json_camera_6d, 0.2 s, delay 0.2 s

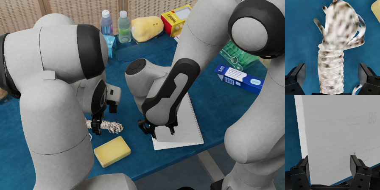R 74 135 1188, 29 67 69, 95 -28 -13, 52. L -161 110 1254, 0 65 76, -7 75 -65, 70. Camera 1042, 0 -65 -76
{"right": {"position": [0.074, 0.135, 1.188], "rotation": [-0.105, -0.693, 0.713, 0.952, -0.277, -0.130], "gripper": 0.052}, "left": {"position": [-0.161, 0.110, 1.254], "rotation": [0.998, 0.051, -0.045, -0.068, 0.754, -0.653], "gripper": 0.070}}

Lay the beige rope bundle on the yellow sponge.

{"right": {"position": [0.035, 0.148, 1.201], "rotation": [-0.108, -0.679, 0.726, 0.956, -0.271, -0.111], "gripper": 0.052}, "left": {"position": [-0.162, 0.108, 1.252], "rotation": [0.998, 0.051, -0.044, -0.068, 0.755, -0.653], "gripper": 0.070}}
